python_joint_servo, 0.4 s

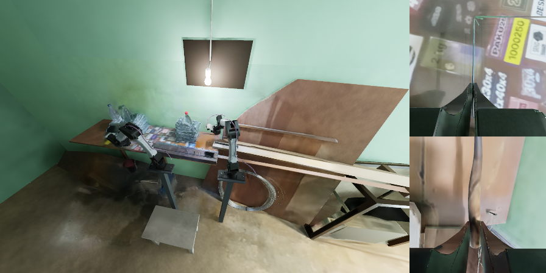R joints 19 114 87 -33 -19 -76, 454 -132 89, 33 46 -82, 91 7 40, 12. L joints 78 121 77 -11 55 50, 214 741 54, 87 16 -48, 17 -98 -1, 2. Camera -632 -168 934, 77 11 -63, 14 -99 0
right.servo_j([0.329, 1.997, 1.515, -0.578, -0.340, -1.331])
right.gripper.move(0.012)
left.servo_j([1.368, 2.114, 1.341, -0.195, 0.958, 0.877])
left.gripper.move(0.002)

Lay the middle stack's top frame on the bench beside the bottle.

right.servo_j([0.355, 1.882, 1.472, -0.734, -0.338, -1.162])
right.gripper.move(0.000)
left.servo_j([1.367, 2.162, 1.309, -0.124, 0.956, 0.879])
left.gripper.move(0.000)
